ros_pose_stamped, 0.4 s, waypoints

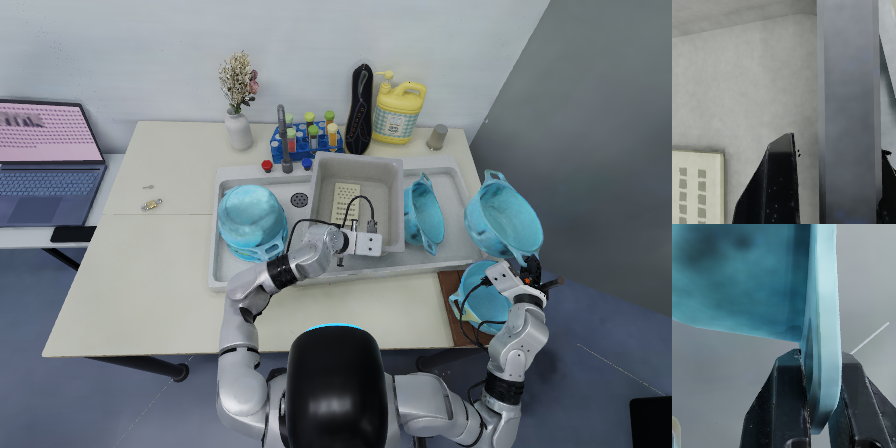R 254 -436 247, 88 -46 -15, -1 -34 94, 5. L 347 -90 146, 31 -57 -76, -89 11 -44, 15. Camera -21 27 868, 51 -7 -86, -4 -100 5
right_pose: {position: {x: 0.2544, y: -0.4357, z: 0.2468}, orientation: {x: 0.702, y: 0.289, z: 0.419, w: 0.498}}
right_gripper: {position: 0.0050}
left_pose: {position: {x: 0.3471, y: -0.0904, z: 0.1456}, orientation: {x: 0.574, y: -0.743, z: 0.338, w: 0.056}}
left_gripper: {position: 0.0154}

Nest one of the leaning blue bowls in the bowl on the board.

right_pose: {position: {x: 0.1403, y: -0.4523, z: 0.2193}, orientation: {x: 0.611, y: 0.366, z: 0.391, w: 0.583}}
right_gripper: {position: 0.0000}
left_pose: {position: {x: 0.3471, y: -0.0905, z: 0.1456}, orientation: {x: 0.574, y: -0.744, z: 0.338, w: 0.055}}
left_gripper: {position: 0.0003}
